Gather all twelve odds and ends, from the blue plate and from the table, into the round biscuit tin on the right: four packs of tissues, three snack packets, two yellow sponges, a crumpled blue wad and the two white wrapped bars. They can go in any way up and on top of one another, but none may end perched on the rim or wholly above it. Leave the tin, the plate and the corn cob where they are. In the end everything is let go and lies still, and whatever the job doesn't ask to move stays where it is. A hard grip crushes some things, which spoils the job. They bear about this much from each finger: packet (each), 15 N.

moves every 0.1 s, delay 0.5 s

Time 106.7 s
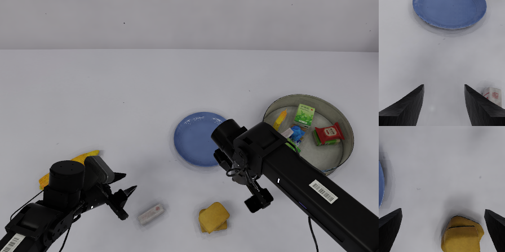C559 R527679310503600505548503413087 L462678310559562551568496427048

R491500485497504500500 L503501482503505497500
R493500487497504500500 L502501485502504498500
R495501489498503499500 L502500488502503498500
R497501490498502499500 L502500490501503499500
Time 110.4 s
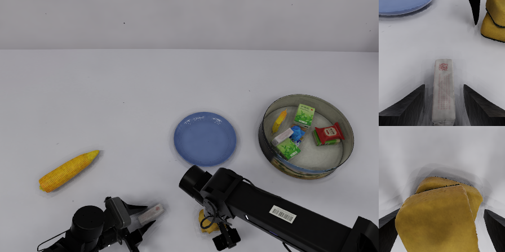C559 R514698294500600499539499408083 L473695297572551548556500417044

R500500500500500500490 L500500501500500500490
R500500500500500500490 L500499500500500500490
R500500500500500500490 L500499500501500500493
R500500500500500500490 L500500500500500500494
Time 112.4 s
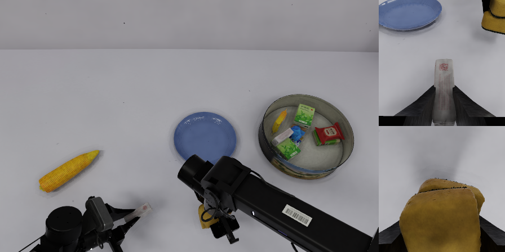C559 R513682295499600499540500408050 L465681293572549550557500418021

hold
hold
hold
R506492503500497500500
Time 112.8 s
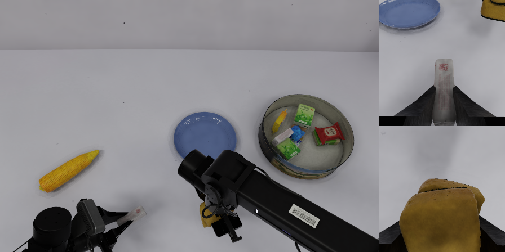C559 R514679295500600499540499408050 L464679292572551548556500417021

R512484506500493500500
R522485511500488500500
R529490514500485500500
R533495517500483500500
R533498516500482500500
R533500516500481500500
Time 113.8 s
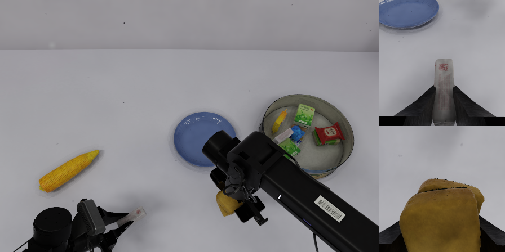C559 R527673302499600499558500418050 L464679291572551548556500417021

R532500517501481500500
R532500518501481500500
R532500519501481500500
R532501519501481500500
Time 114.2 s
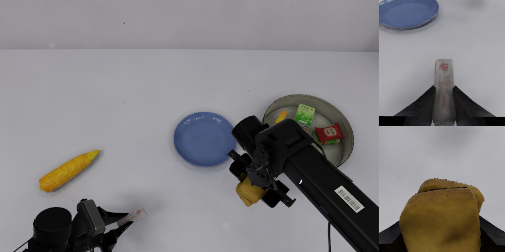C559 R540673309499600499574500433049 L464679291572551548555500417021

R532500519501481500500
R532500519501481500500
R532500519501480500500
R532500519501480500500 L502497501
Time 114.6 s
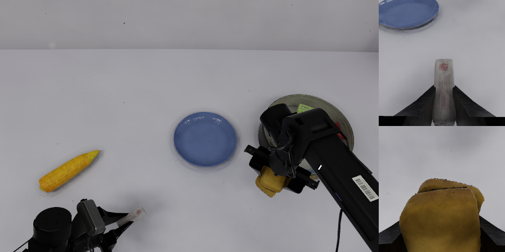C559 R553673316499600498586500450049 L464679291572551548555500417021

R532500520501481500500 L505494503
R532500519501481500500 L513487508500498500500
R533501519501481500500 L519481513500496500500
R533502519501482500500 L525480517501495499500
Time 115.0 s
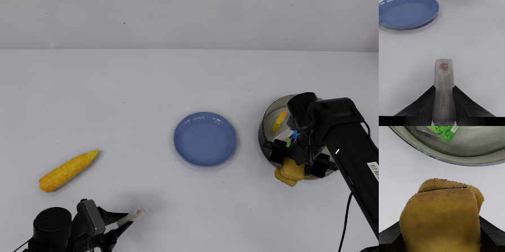C559 R565673322499600498595500470049 L464679291572551548555500417021

R532503519501482500500 L528484519500494499500
R529510517500481500500 L530489520500494499500
R527517516500481500500 L530490521501494499500
R519527513501482500500 L531492520501494499500
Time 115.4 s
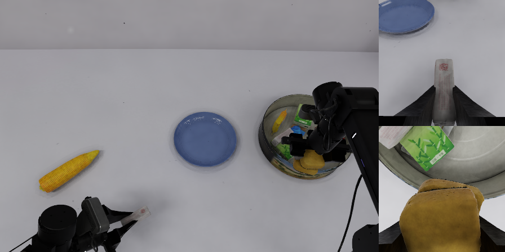C559 R578673329499600499600501491049 L469675292572551546554500416021

R512532511502482500500 L532493520501494499500
R504535508502485501500 L532495520501494499500
R501535506502488501500 L532496521502495499500
R500529506502493501500 L532497521502495499500
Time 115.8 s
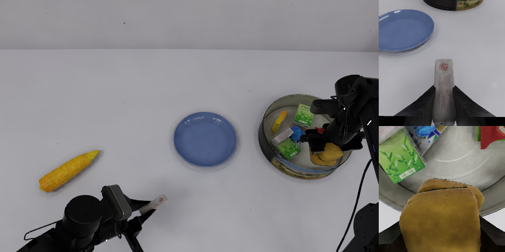C559 R590677335499600497599501513049 L481671298571552548556499417021

R499524506503496501500 L532497520501495499500
R499516505503498501500 L532497519501495499500
R499510504 L532498519501495499500
R499505504502500501529 L532499520501495499500
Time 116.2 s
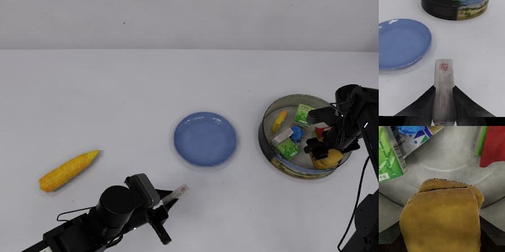C559 R593689336500600497595501531049 L494670304569553549559499419021

R499503503501500501529 L532499520501495499500
R499502503501500501517 L532500519501495499500
R499502502 L532500519500495499500
R499498502 L532501519500495500500
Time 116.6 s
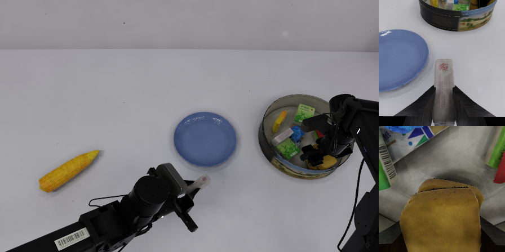C559 R593696337500600498594501534049 L507670310567553552561500421021

R499495503 L531502519500495500500
R499482503 L531504518500495501500
R499471502 L530505518500495501500
R499466500 L530505518500495501500
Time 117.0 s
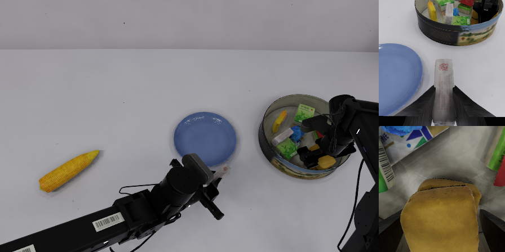C559 R593696337500600498594500534076 L520669317566552554563499423021

R498464498 L530505518500495502500
R499465498502506501500 L530506519499495502500
R500466498505511501500 L530507518499495502500
R503469497507517501511 L529508518499495502500
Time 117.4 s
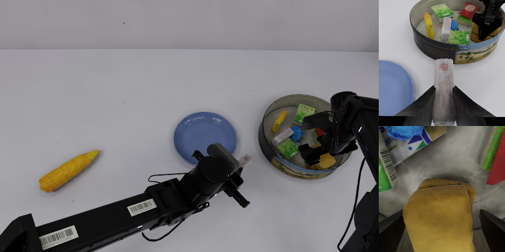C559 R593691338500600499594500534076 L534668323565551556566499425021

R505471497508519501511 L530508518500495502500
R509475496509520501506 L530509518500495501500
R513477495509520501500 L530510518500495501500
R519485493510520501500 L529513518500495500500
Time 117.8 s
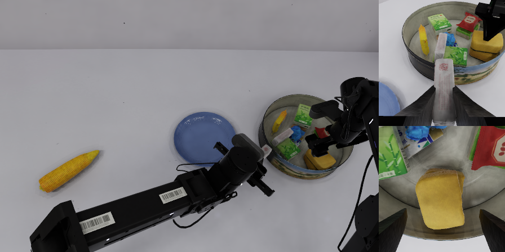C559 R593677338501600502596499529076 L547668329563551559568499427021

R522492492510520501500 L529515517500495500500
R522497493509518500500 L526520516500495502500
R519498495509515500500 L521523514499496503500
R514499498507512500500 L514523511499496503500
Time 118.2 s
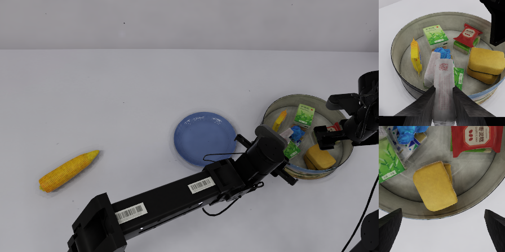C559 R597667335502599511600497505087 L560667336562550561570499429021

R510498500506508500500 L507525508499496504500
R507499501504506500500 L502525505499497504500
R506498501504504500500 L501525504499497503500
R505498501503503500500 L501522504499497502500
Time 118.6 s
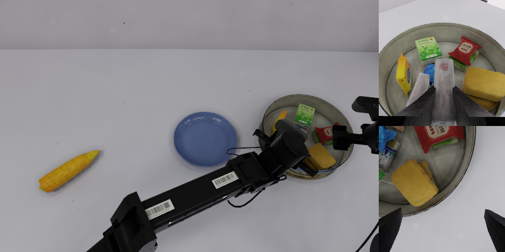C559 R605665331506598519598497482087 L572670341561548563572499431021

R504498501503503500500 L500518504499498502500
R502499502503502500500 L499517504
R501499503 L499516503
R500499503 L499518503
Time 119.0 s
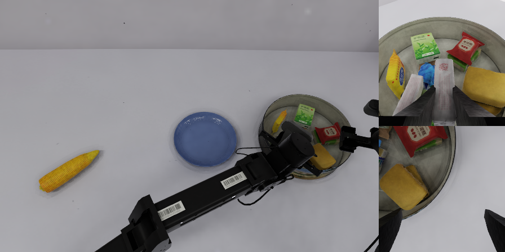C559 R608665330508597523597498474087 L575675342559550563573500432021

R500498503 L499518503
R500498503 L499511504500498501516
R500499502 L499505504500498501516
R500499502 L499506503500498501510
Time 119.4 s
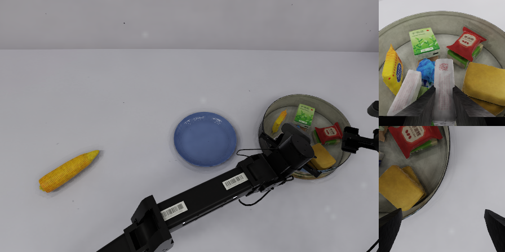C559 R609665329509597523596498472087 L575678343558551563573500432021

L497514503499498502500
L497516503499498503500
L498513503
L498508503
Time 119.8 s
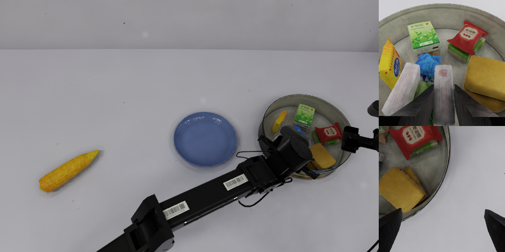C559 R609665330509596525596499472087 L575679343559551563573499432035

L498505502
L499503501
L499502501
hold
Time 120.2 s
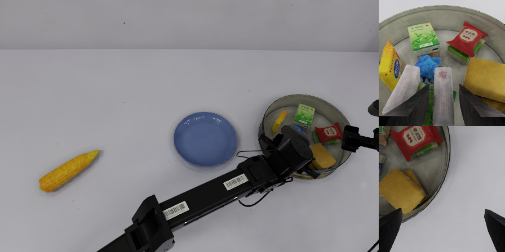C559 R609665330509596525596499472087 L575681343558552563574500432036

hold
hold
hold
hold
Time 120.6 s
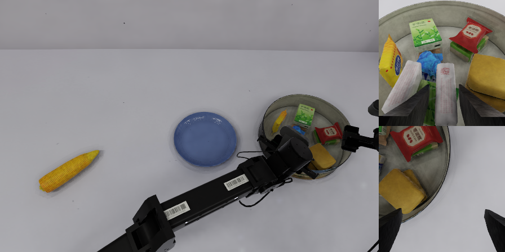C559 R609665330509596525596499472087 L575683343556553563574501433036

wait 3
L500489500502500497500
L500479500504500494500
L498465499503501493500
L496456497502503495500
L488462492498505501540
L480474487494507507540
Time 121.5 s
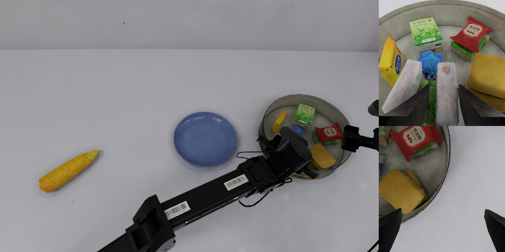C559 R609665330509596525596499472087 L574683343556553564575501433036

L472487482491507512538
L469496480490507515519
L479503485493505511508
L482505486493505510500
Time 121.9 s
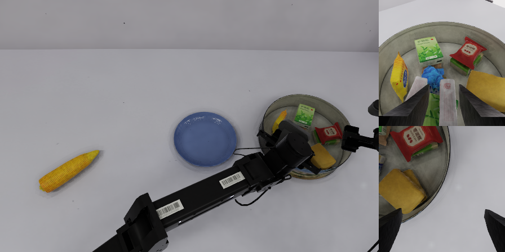C559 R609665330509596525596499472087 L572669343560547565574498433049

L482504486493505509500
L480502486493505509500
L485498489495504506500
L488500490495504506500
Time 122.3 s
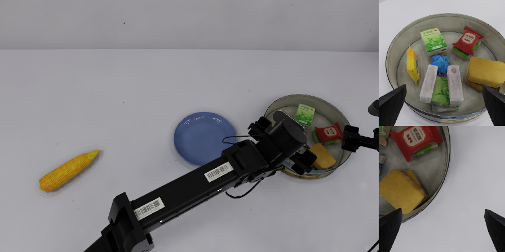C559 R609665330509596525596499472087 L562664338556561556570501428087

L490502491495503505500
L491502492496503504500
L492503493497503504500
L492499493497503504500
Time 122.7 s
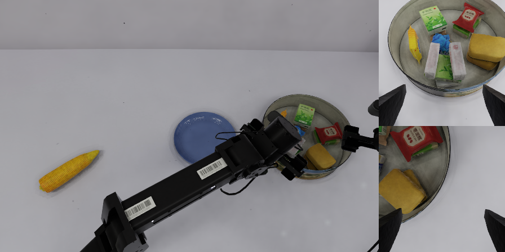C559 R609665330509596525596499472087 L556665334552570549567502426087

L493498493497502503500
L494499494498502502500
L494501494498502502500
L497499496
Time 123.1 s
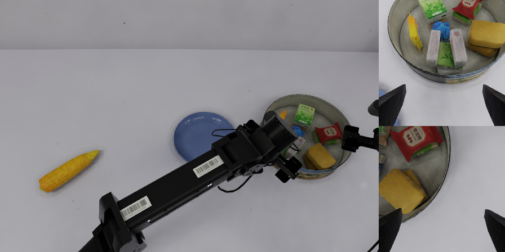C559 R609665330509596525596499472087 L553666332549575544565502424087

L499498497
L499499497
L499499497
L500499497
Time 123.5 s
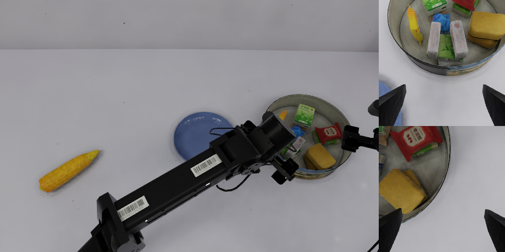C559 R609665330509596525596499472087 L551666331547577542564502424087

L500498498
L500498499
hold
hold
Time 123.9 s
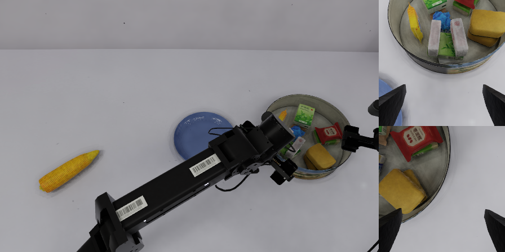C559 R609665330509596525596499472087 L550666330547578542564502423087

hold
hold
hold
hold
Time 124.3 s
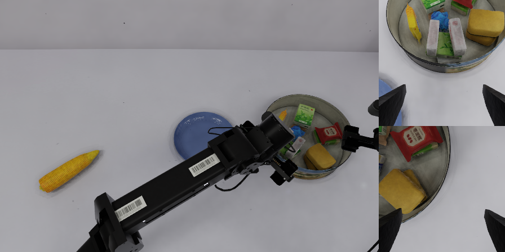C559 R609665330509596525596499472087 L550665330548578541563502423087

hold
hold
hold
hold
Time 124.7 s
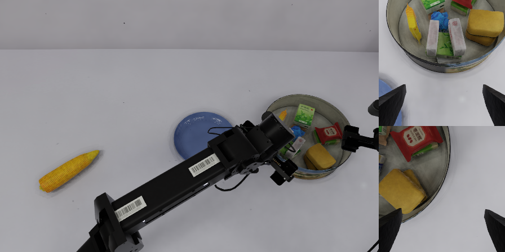C559 R609665330509596525596499472087 L550665330548578541563502423087

hold
hold
hold
hold
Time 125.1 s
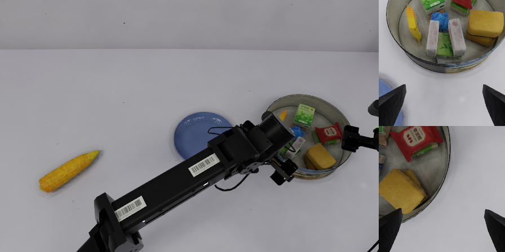C559 R609665330509596525596499472087 L550665330548578541563502423087

done
